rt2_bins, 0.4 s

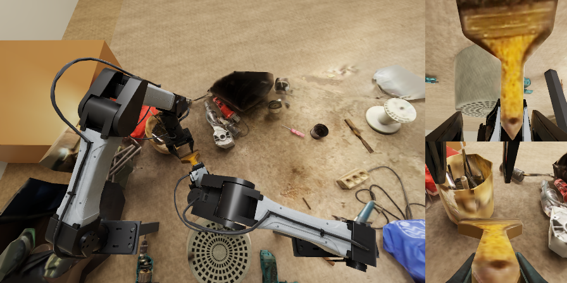R 233 76 286, 83 38 -42, 42 -91 2, 29. L 294 126 320, -49 -23 -84, 42 -91 1, 55. Camera 55 -1 1045, 37 2 -93, 1 -100 -1

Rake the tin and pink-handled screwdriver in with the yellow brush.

0 155 57 129 119 151 93 255 111 156 157 141 88 97 111
